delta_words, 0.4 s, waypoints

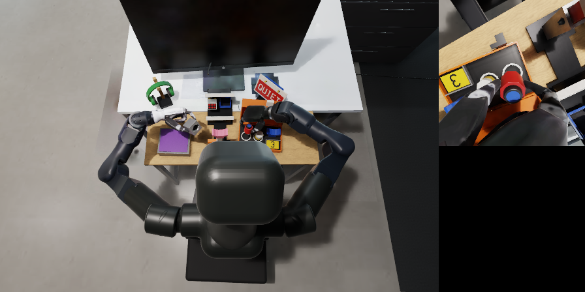R 117 1021 418, -11 97 -21, -89 0 46, 33, tips 16 92 172, 17 141 186, 0 92 117, -19 97 119, -36 103 117. L -131 919 392, 78 17 -60, 61 3 79, 45, tips -4 88 165, -3 150 177, 10 97 113, 24 100 112, 41 104 109. Camera 1138, -1 95 31, 100 1 0

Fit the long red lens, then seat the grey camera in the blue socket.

R left 55 up 122 away 11 tipaway 16 ccw 1 tipleft 17 close 33i500499500 L right 7 up 60 away 38 tipaway 13 ccw 20 tipright 8 close 45t500500500i500499500l500500500
